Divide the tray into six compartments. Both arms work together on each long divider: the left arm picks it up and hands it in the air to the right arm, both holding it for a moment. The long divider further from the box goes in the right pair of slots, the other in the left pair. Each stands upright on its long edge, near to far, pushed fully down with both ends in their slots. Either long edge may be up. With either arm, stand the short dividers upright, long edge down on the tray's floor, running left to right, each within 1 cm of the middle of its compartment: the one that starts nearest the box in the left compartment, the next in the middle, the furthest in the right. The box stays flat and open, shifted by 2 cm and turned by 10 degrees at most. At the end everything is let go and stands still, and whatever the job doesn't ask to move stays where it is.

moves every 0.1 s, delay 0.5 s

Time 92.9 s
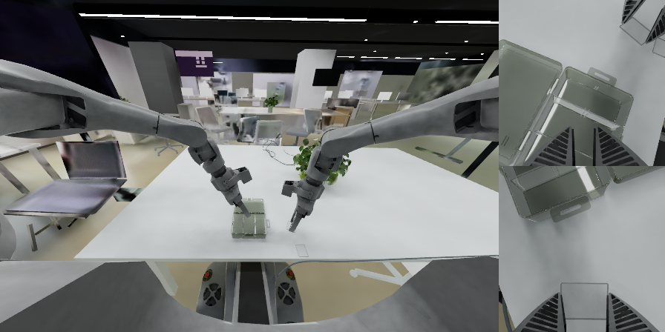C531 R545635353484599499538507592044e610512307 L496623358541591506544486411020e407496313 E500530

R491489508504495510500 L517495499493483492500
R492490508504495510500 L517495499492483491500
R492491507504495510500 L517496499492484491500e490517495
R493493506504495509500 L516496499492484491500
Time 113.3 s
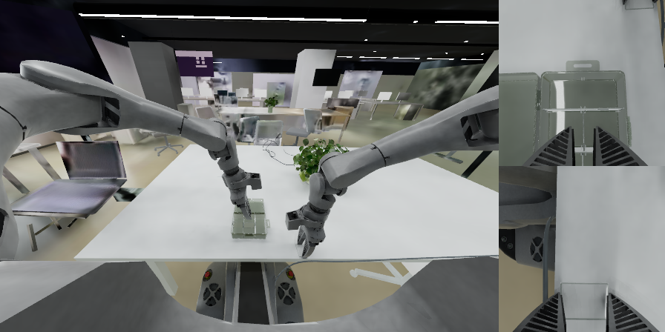C531 R553648333500600500497500600044e611514306 L497627358526596500500500400020e419496319 E500530

hold
hold
hold
hold
R500494503 L503499500499496499500
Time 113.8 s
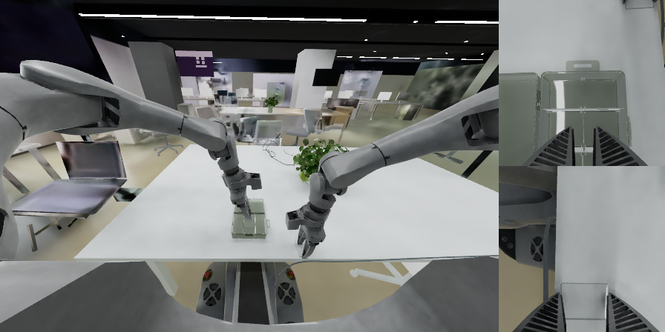C531 R553647333500600500497500600044e611514306 L497627358526596500500500400020e419496319 E500530

R500489507 L505498499498492497500
R500484509501500501500 L507498500497487496500
R500481510501500502500 L507499499496485495500
R498481510501501506500 L507499499495484494500
R496482512501501508500 L507499499495483494500
R493482513501501509500 L507499500496482494500
R492483515501500509500 L506500499496483495500
R491485516501500510500 L507500497495484495500
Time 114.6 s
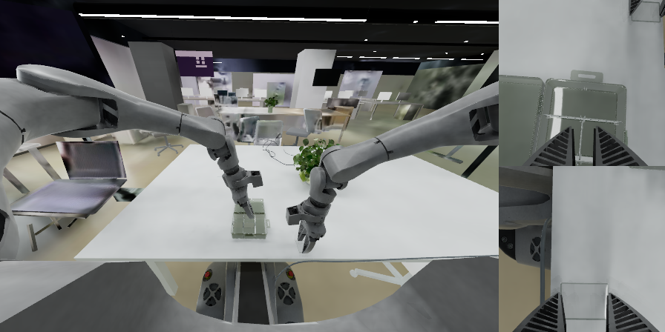C531 R553643335499600500497500600044e612512304 L500625358531595501513497401020e416498319 E500530

R491486516501501510500 L508499498496484494500e485518495
R490487516501501509500 L509499499496483494500e483518494
R489488516501501509500 L508501497495483494500
R488490515500501509500e505510492 L509499498495483493500
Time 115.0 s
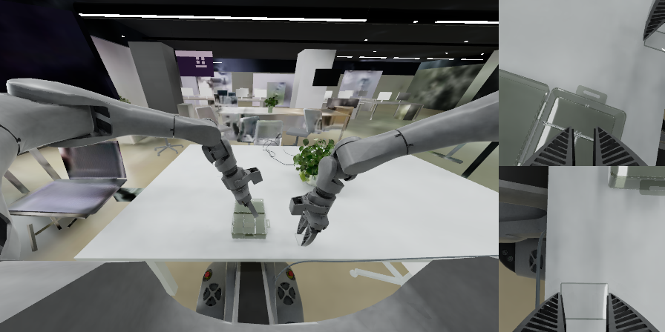C531 R551636339489599500497500600044e617509298 L505623358539592504535489407020e411502317 E500530

R488490516501501509500 L510497500495483493500
R489495511500501509500 L510498500494484493500
R488495511500500509500 L510497500494485492500
R488496511500500509500 L509497500493485492500
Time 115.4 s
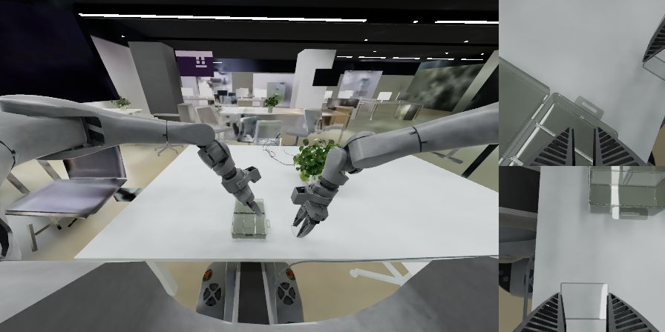C531 R547630344476597500498500600044e620510292 L508622357545589508555480419020e406507315 E500530

R487496510499500510500 L509498500493485492500
R488497508499501510500 L509498500493485492500
R489498508499501509500 L509498499492485492500
R490499506499501509500 L509498500492485492500
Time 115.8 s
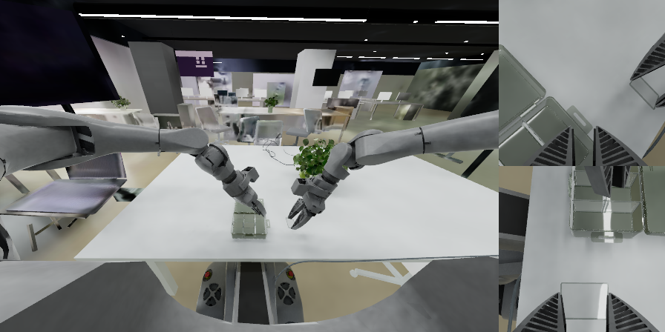C531 R542626350464593501499498600044e622513290 L512620356552585512569467435020e401511313 E500530

R491500505500500509500 L509498500492485492500
R493500503500500509500 L509498500492485492500
R494500502499501510500 L509498500492485492500e491518491
R496501500499501510500 L508498499492485492500e491518490
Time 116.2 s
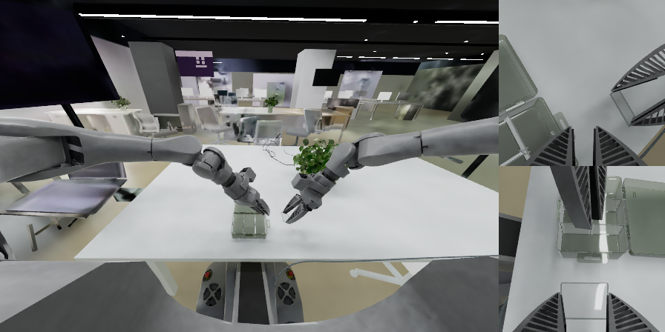C531 R537624355452588501500498600044e622516289 L516619356559580515575453454020e397515310 E500530

R498501499499501509500 L507502496491485492500
R498501498499501509500 L506501498492487493500
R499502498499500509500 L505500499494490494500
R500503498499500506500 L502501500497495497500
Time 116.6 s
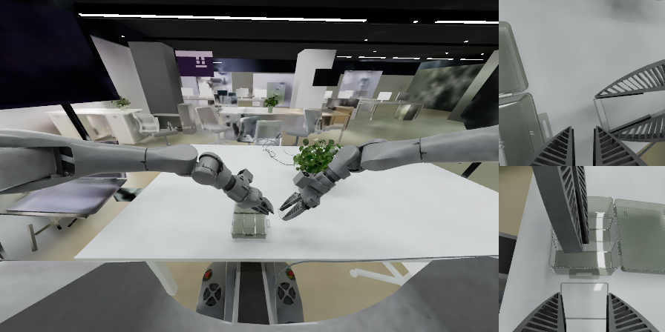C531 R534622358442581501500498600044e623520288 L521616356564574519576440475020e394519307 E500530

R500503498
R499501498
hold
hold
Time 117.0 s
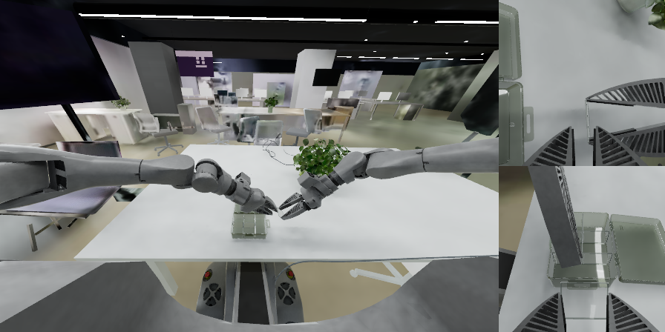C531 R533622358432573501501499600044e624524286 L524615355568569524572430496020e392525304 E500530

hold
hold
hold
hold
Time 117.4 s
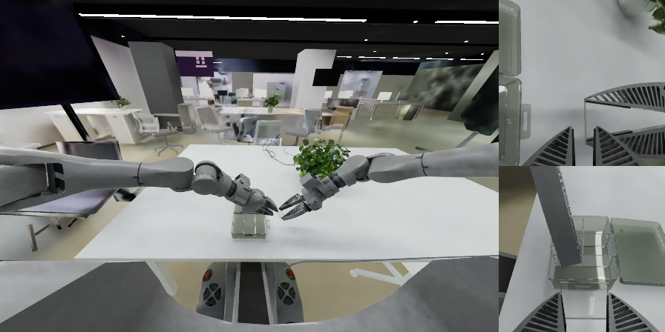C531 R533622358429571501501500600044e624525286 L524615355569568524571429499020e392526304 E500530

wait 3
L508506502
L516511504
L518513503
L515514503
L510510502
L506507500
L503504500500500501486
L501503500500500501486
L501502499
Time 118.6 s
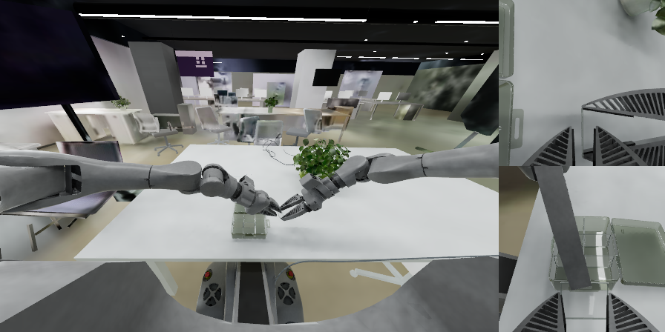C531 R533622358429571501501500600044e624525286 L529619357569568525570429500020e395528307 E500530

L501500499501500500505
hold
hold
hold
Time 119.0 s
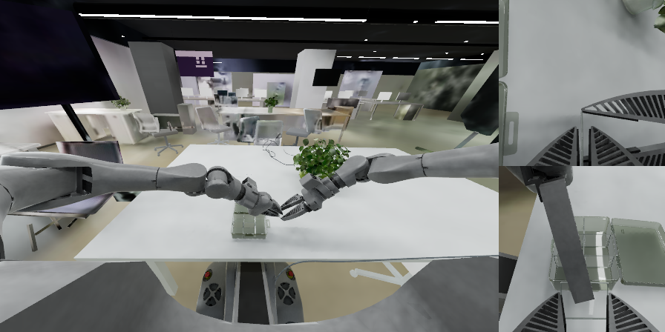C531 R533622358429571501501500600044e624525286 L531621358569568525571429500006e398530309 E500530

hold
hold
hold
hold
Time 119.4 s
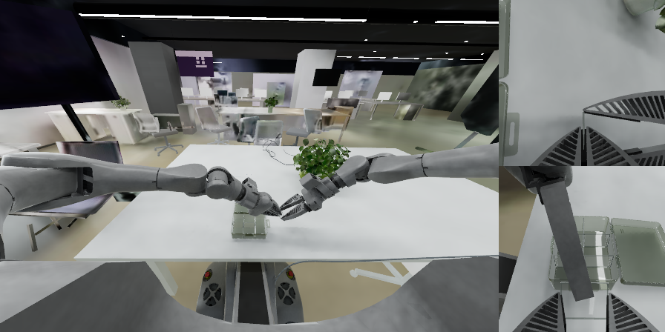C531 R533622358429571501501500600044e624525286 L532622358568568525571429500001e398530309 E500530

L501501499500500500519
L501501499499500500519
L500500500500500500512
hold
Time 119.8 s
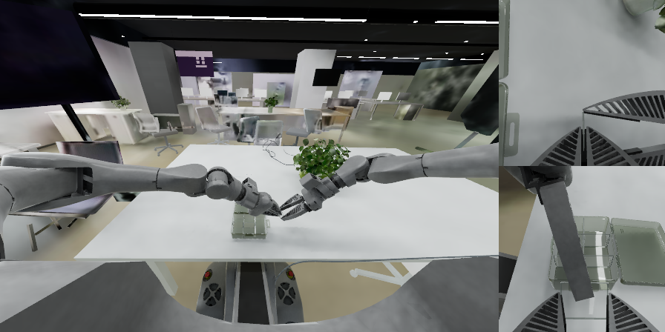C531 R533622358429571501501500600044e624525286 L532622358568568525571429500001e398530309 E500530

hold
hold
hold
hold
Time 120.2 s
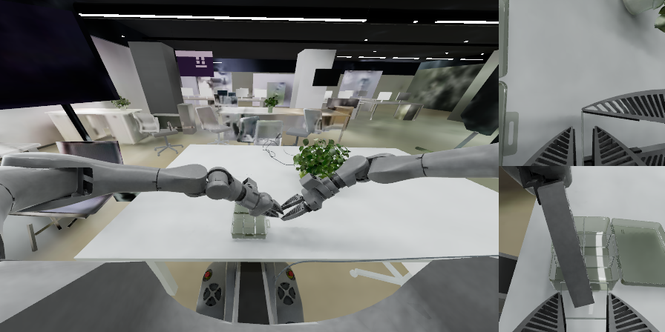C531 R533622358429571501501500600044e624525286 L532622358569568525571429499018e398530309 E500530

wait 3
L500500500500500500486
L500500500500500500486
hold
L501500500500500500505
L501500500500500500505
L500500500500500500505
